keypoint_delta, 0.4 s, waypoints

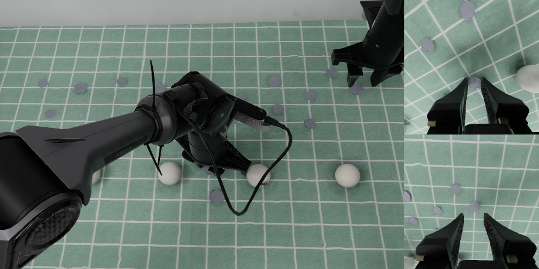R 270 641 451, 0 100 4, 100 -1 1, 38. L -13 675 298, 2 100 4, 87 1 -49, 24. Camera 689, -4 88 47, 100 4 0

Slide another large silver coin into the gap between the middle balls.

R502513504495500503504501503 L512504485490500499501500496
